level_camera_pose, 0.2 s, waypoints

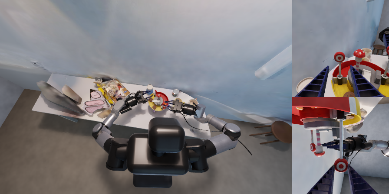R 150 1001 376, -92 21 32, -33 1 -94, 29. L 34 1016 481, 90 2 44, 44 0 -90, 46. Camera 1270, -1 92 40, 100 1 0
R538750344408521532467501406029 L509754370590502544544500410046

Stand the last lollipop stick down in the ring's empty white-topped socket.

R537753344407520532467500405000 L509754370590502544544500410047
